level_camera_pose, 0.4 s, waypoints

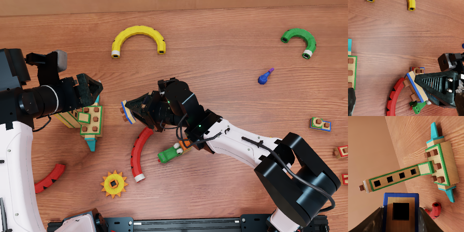R -125 743 290, -89 36 27, 28 91 -29, 30. L -219 624 287, 40 75 52, 88 -47 0, 89. Camera 908, -1 94 34, 100 1 0
R469686323411536527528591471030 L445656322540575552588453500089

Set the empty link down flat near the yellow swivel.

R478677327409537517523581446000 L462659320560552561567426497089
